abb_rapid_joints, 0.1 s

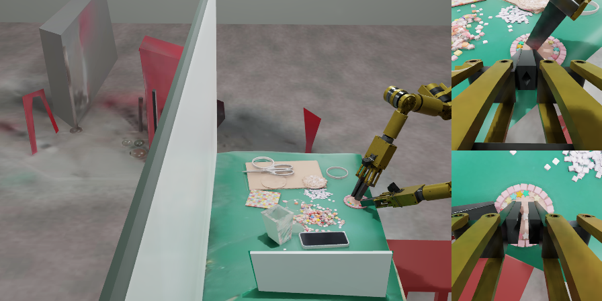R joints -43 82 75 -65 15 84 1, 639 -149 29, 40 17 -90, 40 -92 0, 9. L joints 36 95 -3 -44 1 28 -71, 615 -104 26, 63 -57 -52, -67 -74 0, 0. Camera 1068 1618 1117, 3 -89 -46, -100 -3 0
T_ROB_R: MoveAbsJ [-42.9,82.0,75.1,-64.8,15.0,84.2,1.5], vmax, fine, tool0;
T_ROB_R: g_MoveTo 8.5;
T_ROB_L: MoveAbsJ [36.2,95.1,-2.8,-44.3,0.6,27.6,-71.4], vmax, fine, tool0;
T_ROB_L: g_MoveTo 0.0;

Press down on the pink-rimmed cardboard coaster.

T_ROB_R: MoveAbsJ [-43.0,82.0,75.1,-64.6,15.0,83.7,1.4], vmax, fine, tool0;
T_ROB_R: g_MoveTo 4.0;
T_ROB_L: MoveAbsJ [36.4,95.2,-2.8,-44.1,0.9,27.4,-71.5], vmax, fine, tool0;
